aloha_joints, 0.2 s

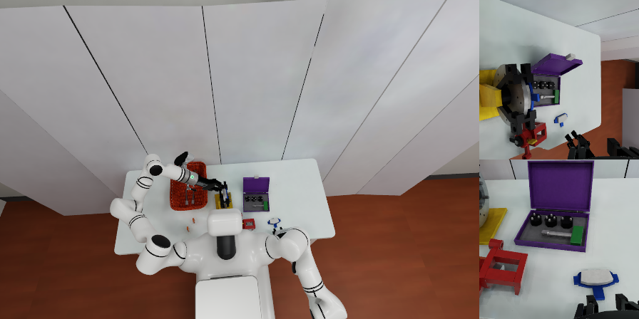R joints -58 94 -126 -113 34 7 -22, 162 -263 51, 68 11 -73, 16 -99 0, 29. L joints -48 -80 88 97 -100 -92 -56, 302 30 338, -2 -70 -71, -1 -71 70, 30. Camera -178 -34 1420, 50 -3 -87, -7 -100 0
[-0.840, -1.402, 1.539, 1.694, -1.744, -1.599, -0.978, 0.48, -1.012, 1.633, -2.202, -1.971, 0.602, 0.120, -0.384, 0.46]

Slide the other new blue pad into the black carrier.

[-0.840, -1.402, 1.539, 1.694, -1.744, -1.599, -0.978, 0.49, -0.966, 1.674, -2.189, -1.925, 0.598, 0.138, -0.385, 0.48]
